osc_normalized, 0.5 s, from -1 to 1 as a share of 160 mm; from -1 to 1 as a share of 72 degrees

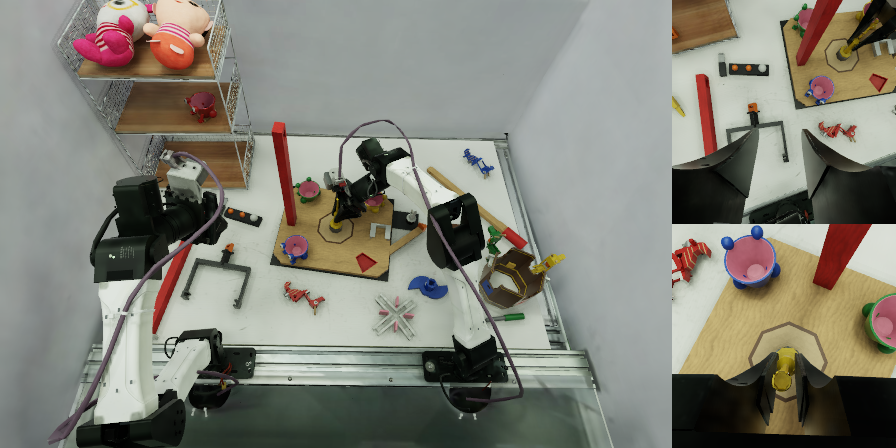R 380 13 88, -25 79 -56, 96 29 -1, 16. L 234 273 293, 76 -31 -57, -31 -95 11, 46. Camera -160 31 953, 51 -2 -86, 1 -100 3

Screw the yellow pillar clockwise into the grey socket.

[-0.003, -0.015, -0.003, -0.003, 0.002, -0.345, 1.00, 0.000, 0.000, 0.000, 0.000, 0.000, 0.000, -0.05]
